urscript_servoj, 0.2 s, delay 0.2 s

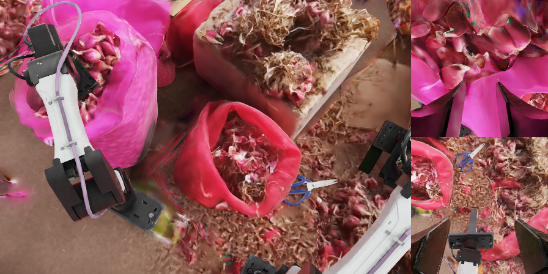R joints -12 85 109 -87 -5 -9, 272 -278 618, 47 -2 -88, -2 -100 1, 87. L joints 51 72 63 -59 1 -18, 167 416 465, 25 28 -93, 92 -38 13, 39. Camera -68 -54 1385, 29 16 -94, 48 -88 0
servoj([-0.2047, 1.4802, 1.9065, -1.5145, -0.0786, -0.1642]) # right
rq_move(0) # right
servoj([0.8925, 1.2550, 1.0982, -1.0307, 0.0165, -0.3153]) # left
rq_move(140) # left

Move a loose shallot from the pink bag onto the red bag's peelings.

servoj([0.9794, 1.2968, 1.1407, -1.1429, 0.0958, 0.0803]) # left
rq_move(124) # left
